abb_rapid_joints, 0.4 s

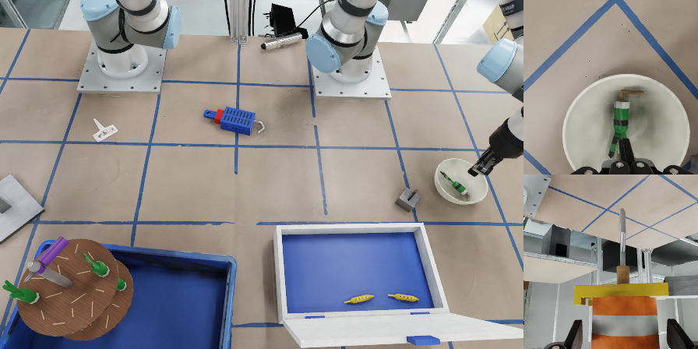R joints 80 -66 61 -30 -131 -24, 438 -497 397, -74 -53 -42, 58 -81 0, 74. L joints -47 -100 -115 -56 89 -4, 453 603 101, 0 0 -100, 72 -69 0, 0. Camera 878 10 813, -50 6 -86, 2 100 6
T_ROB_R: MoveAbsJ [80.0,-66.4,61.4,-29.9,-131.4,-24.1], vmax, fine, tool0;
T_ROB_R: g_MoveTo 74.5;
T_ROB_L: MoveAbsJ [-47.1,-99.7,-114.9,-56.1,88.9,-4.4], vmax, fine, tool0;
T_ROB_L: g_MoveTo 0.0;

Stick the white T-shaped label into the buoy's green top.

T_ROB_R: MoveAbsJ [81.4,-63.2,55.5,-26.5,-130.2,-23.1], vmax, fine, tool0;
T_ROB_R: g_MoveTo 74.4;
